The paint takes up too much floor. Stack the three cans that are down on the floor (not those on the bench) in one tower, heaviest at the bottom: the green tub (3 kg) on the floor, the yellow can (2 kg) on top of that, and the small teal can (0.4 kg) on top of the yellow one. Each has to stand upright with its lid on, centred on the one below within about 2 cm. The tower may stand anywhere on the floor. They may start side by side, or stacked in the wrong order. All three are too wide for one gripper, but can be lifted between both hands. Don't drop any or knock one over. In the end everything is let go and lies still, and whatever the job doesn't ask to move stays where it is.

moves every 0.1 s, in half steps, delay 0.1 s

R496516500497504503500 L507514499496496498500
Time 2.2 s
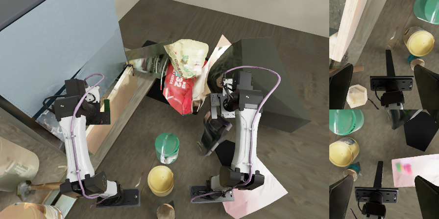C559 R560675350496589545600502506087 L425676346499590543600501502087

R492534499492508508500 L515530495495492496500
R486560498486516514500 L524552488492484492500
R481572499487524516500 L535560484493480491500
R478564500489524517500 L536548487497478492500
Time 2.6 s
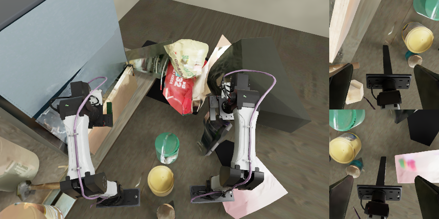C559 R560682350495593538600505501087 L427684345500593536600498505087

R474562500492526518500 L535548489499476491500
R470560500494526519500 L536552491499474491500
R466562499494526519500 L535556489497474492500
R465564501492526520500 L537556489497472492500
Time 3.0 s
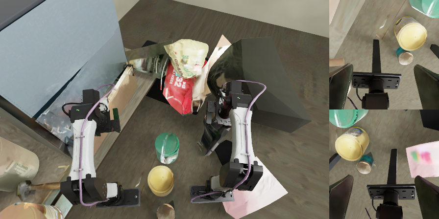C559 R558696348492596528599511488087 L433696341501595530599494515087

R464564502493528521500 L537558489497472492500
R464564502493528521500 L536556487498472490500
R461570499491528522500 L536556487498472490500
R461570499489528521500 L538558488496472490500
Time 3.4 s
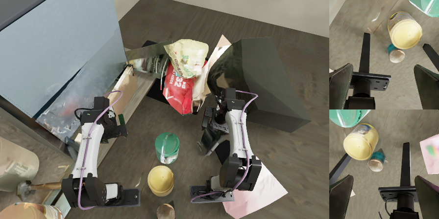C559 R554709347488597521595517474087 L438707338501597524596492527087

R461572499489526521500 L538558488496472490500
R461576499486528522500 L538560488495472491500
R461582499484528524500 L540560487496472490500
R461584499484528524500 L540560487496472490500
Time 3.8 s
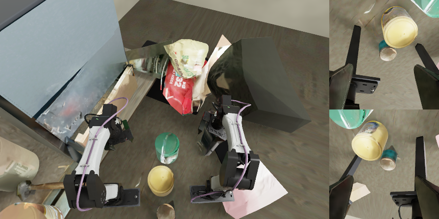C559 R551721345483597516589522460087 L443719335503598517592491539087

R460582496484528524500 L538562486494472489500
R458582496484528524500 L540562487494472489500
R461578495484528522500 L540562487494472489500
R459580494484528524500 L543566485490472487500
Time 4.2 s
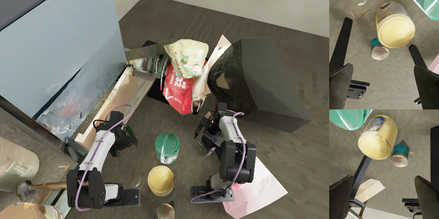C559 R547735343477597510581525447087 L448731331503599513586490550087

R458580491484530524500 L544572484488472486500
R459578489484530524500 L544572484487472484500
R460578487482530523500 L544572482487472484500
R459578489484530524500 L544572482488472482500
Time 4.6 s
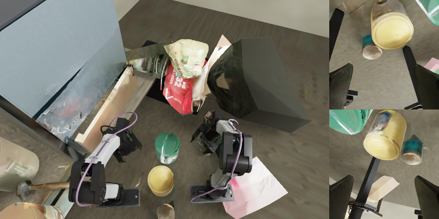C559 R543749341470595505571526434087 L452743328505600508579491561087

R459574489484530522500 L544568484488474482500
R459574485482530523500 L542570483488472482500
R459574485482532523500 L541572485489472480500
R459572485484530524500 L539570484489474480500
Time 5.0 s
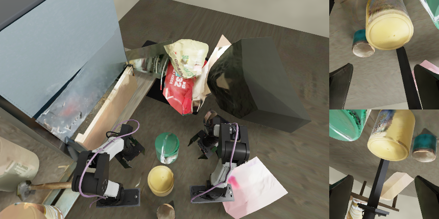C559 R539762338463593501559525423087 L456755324509600503570492571087

R458572480482530523500 L537570485487474479500
R456570480484532524500 L533570488489472480500
R458564480484530524500 L531568489489474480500
R458564476482532523500 L525568487489472480500
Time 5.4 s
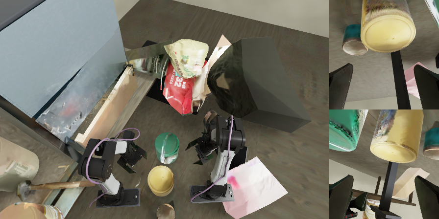C559 R534775334455589499545521414087 L459768320514599497560494580087

R455566477482532523500 L521570491490470478500
R458560476484530524500 L518564492489470480500
R457560469482530523500 L514566493490470478500
R457558469481532525500 L513566495491470479500
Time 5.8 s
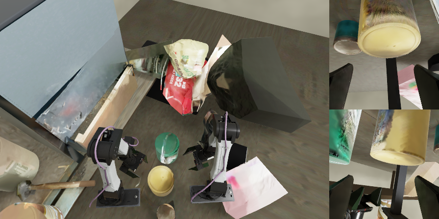C559 R530788329448586498531516406087 L460780317520598493549496587087

R458552471484530524500 L512560492491472479500
R456552464482532523500 L510562491491472479500
R455550462481532525500 L509562493491472479500
R457544463482530523500 L507558494491472479500
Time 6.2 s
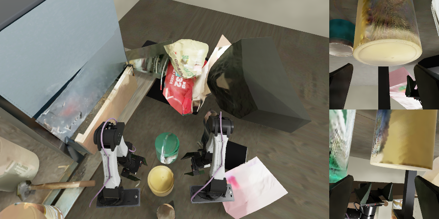C559 R525799324442582499516511402087 L460792315527596491537498593087

R458544456479532524500 L509560499494472478500
R460540461481532525500 L511558505496472479500
R462536467484530524500 L513554501496476479500
R465530475484528522500 L515546500495478481500
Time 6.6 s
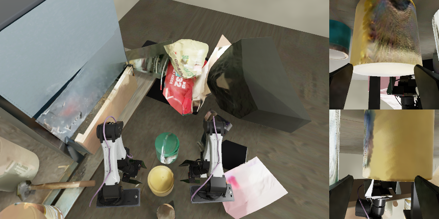C559 R520809315436577500502501400087 L459804313533594492524500597087

R469522487489526521500 L516536498495480481500
R472516488490522520500 L518530494494482482500
R475510487490518518500 L516522492494484482500
R478504486489514517500 L517516490494486484500
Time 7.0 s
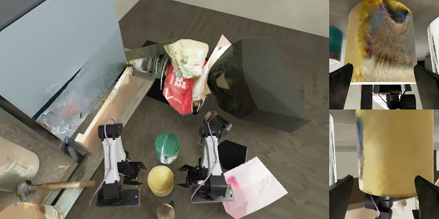C559 R517814311432573504491496401087 L459811313538592494516499599087

R482500492491512516500 L516510492493488486500
R483500489489510515500 L516508492493490486500
R483500484489508515500 L515508489493490486500
R483500478488508514500 L515510485491490485500
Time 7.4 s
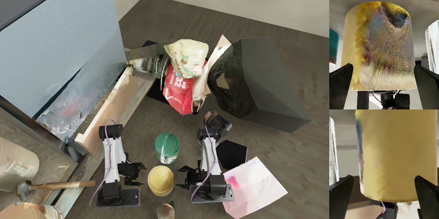C559 R516816311430571507485495401087 L460814313540592496512498599087

R485500474488508514500 L515510480489490485500
R485498479488506512500 L516506483490490487500
R487496484491504511500 L514500486492492488500
R488492488492502510500 L514496486492494488500
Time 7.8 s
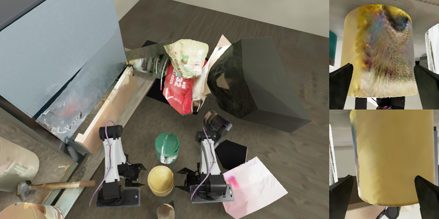C559 R515818308429570507482492402087 L460817313541591497510499600087

R489492489494502510500 L514494486492496488500
R490492487492500510500 L515494485490496487500
R492492484492500510500 L513494484489496489500
R492492484490500509500 L511494483491496490500
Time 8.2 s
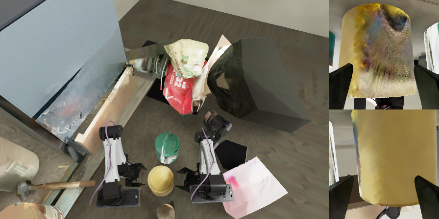C559 R514817309428569508482493402087 L460817313543590498509498600087

R494494484490500509500 L510494482490498494500
R495496487491500505500 L507496483491498496500
R496500488494500504500 L503498488494500498500
R498500490495500502500 L500500494
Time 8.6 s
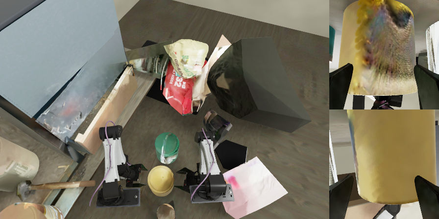C559 R513816308426567507482490402087 L462816312546589496507501600087

R500502494
hold
hold
hold
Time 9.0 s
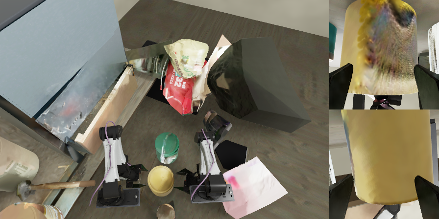C559 R513817307425566505482487402087 L462816311546588495507502600087

hold
R500500504
R500500504
hold
R500500504
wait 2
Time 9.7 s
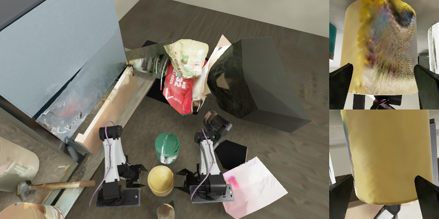C559 R513817307425566505482487403087 L462816311546588495507502600087

R488502504507494505500 L514502497499502491500
R479504504511488511500 L525506493500502485500
R476504501510488513500 L527504492498502484500
R477500493507488514500 L531498489499502482500
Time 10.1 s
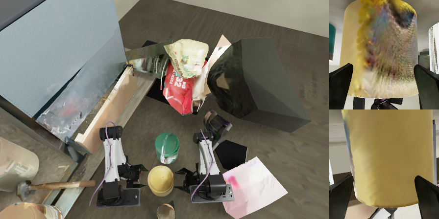C559 R512818308424565505486491401087 L463817310549587494507502600087

R479498487505490515500 L530496495501502483500
R479498487505490515500 L529496497503504482500
R479498489505490515500 L529496499502502484500
R483496489502494512500 L523496503504502486500
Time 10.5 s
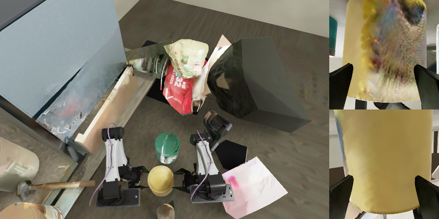C559 R509819307420560502493493401087 L466818308555583492508504600087

R487488495502496512500 L523490503504502486500
R487482499504498512500 L524484499502502486500
R489482500504498512495 L521484496502502486495
R489484500504498512495 L520484498501502487495
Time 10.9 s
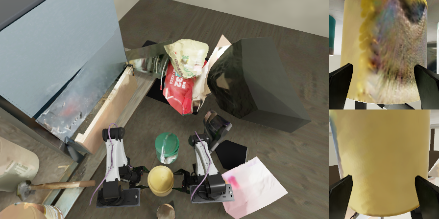C559 R508819306419558500494493400087 L467818308557582493508503600086

R489482500504498512495 L521484496501502487494
R489484500504496512507 L520484493499502487494
R489484500504496510500 L520484493499502487495
R489484500504496510500 L520484493501502487495
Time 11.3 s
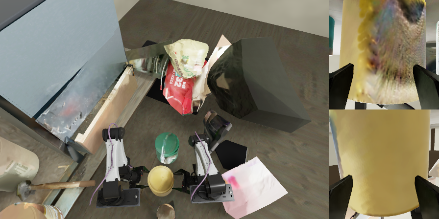C559 R508819306419558501494493400087 L467818309557582493508502600084

R489484500504496510500 L520484493501502487507
R489482500504496510500 L520484493499502487500
R489482500504496510500 L520484493499502487500
R489482500504496512500 L520484493499502487500
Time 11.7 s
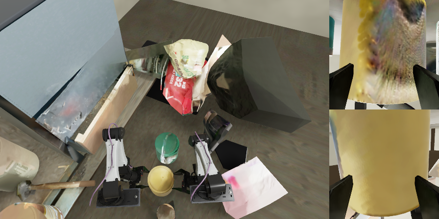C559 R508819306419558501494493400087 L467818309557582493508502600084

R489484500504496510500 L520484493499502487500
R489484500504496510500 L520484493499502487500
R489482500504496510500 L520484493499502487500
R489484500504496510500 L520484493499502487500
R489484500504496510500 L520484493499502487500
R489484500504496510500 L520484493499502487500
R489482500504496512500 L520484493499502487500
R489484500504496510500 L520484493499502487500
R489484500504496510500 L520484493499502487500
R488480502505496513500 L525480493500502485500
R486476503506496516500 L528474490500502480500
R483468504509494521500 L536466487497502475500
R480462507510492524500 L544456482494502467500
R477454508512490529500 L550448480494500463500
R475448509515488532500 L556440476493500456500
R473442508516488535500 L558434476491500453500
R473438508514486538500 L560430475492500451500
R472434510516486539500 L562428476491500449500
R472432510515486541500 L563426479491500449500
R474430511515488541500 L564426481492500447500
R477430514515488541500 L565424484490502446500
R478430517513490540500 L567424489490502446500
R480430518513490540500 L568424492491502444500
R479430519513490540500 L568424494490502446500
R480430522513492540500 L569424496490502446500
R481430525513492540500 L568424498490504446500
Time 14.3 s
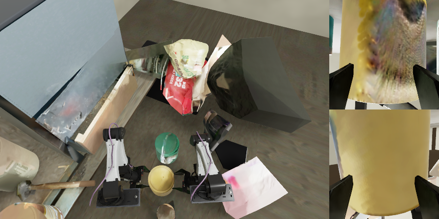C559 R509819306418558502493493400086 L468818309559581493509502600084

R480430526512492540500 L569424501490504446500
R481430529512492538500 L568424504490504446500
R481430531512492538500 L569424507490504446500
R482430532512494538500 L570426510492504447500
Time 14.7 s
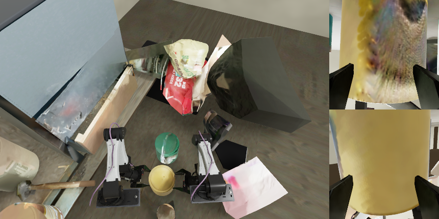C559 R509818307418557502492493401086 L469818310561579491511503599084

R500500500500500500500 L500500500500500500500
R500500500 L500500500
R497498501 L498498488
R497496503 L498496488500500500507
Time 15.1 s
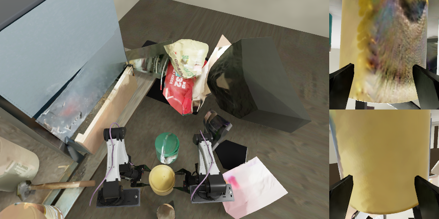C559 R510818307418557502492493401086 L469818311562578490512503599082

R500494504499500502514 L496496483504496502514
R502492505 L493494480507492503506
R510484508494502504500 L490486472513484505505
R513478510489504506500 L487482475520478510500
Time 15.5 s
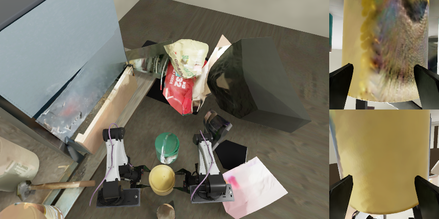C559 R510818307418557502492492401087 L469818309562578493509502600086

R513474510489504506500 L486478481521478511500
R509474504491502507500 L489480491520482510500
R505480493491500505500 L491484501514490508500
R501482492493500506500 L495490507510494506500
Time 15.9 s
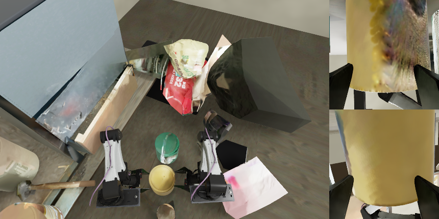C559 R512816309417556503489489401087 L467815305559580505499494600087

R500486494496498505500 L494494508507496505500
R499486497 L495496507505496504500
R500488500 L496496500
R499488502 L496496498
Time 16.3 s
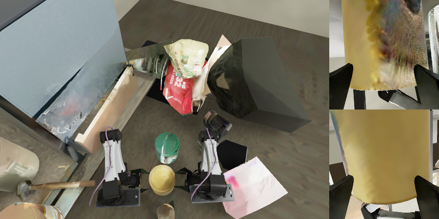C559 R512816308416555501490487401087 L467814306559581508498491600087

R501490503 L496496498
R500492500 L498498499
R500494496
R499496493
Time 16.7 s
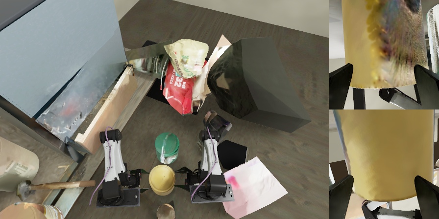C559 R512815309416554502490487401087 L467814306558581509497490600087

R499498493
R500498496
hold
hold
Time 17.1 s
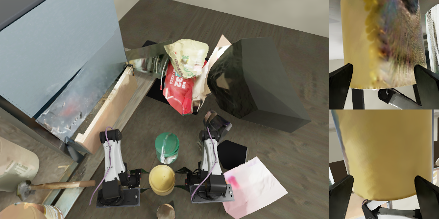C559 R512814308416554501490486401087 L466814306557581510497490599087

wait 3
R493504497501496503500 L510504502501500492500
R487508495504492506500 L518508503500500485500
R488508497503492508500 L519508506501500483500
R486514498505490509500 L521506517505500478500
R484516496505490509500 L525502519506500476500
